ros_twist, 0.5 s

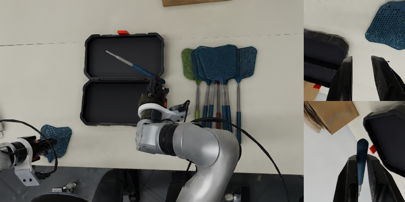R 366 -79 155, 91 0 -41, -35 49 -79, 12. L 208 214 117, 28 -19 -94, -9 97 -22, 23. Camera 145 -201 864, 22 17 -96, 2 -98 -17

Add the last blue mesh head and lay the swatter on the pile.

right_twist: {linear: {x: 0.000, y: 0.000, z: 0.000}, angular: {x: 0.00, y: 0.00, z: 0.00}}
right_gripper: {position: 0.000}
left_twist: {linear: {x: -0.066, y: 0.065, z: -0.048}, angular: {x: 0.24, y: -0.06, z: -0.25}}
left_gripper: {position: 0.024}
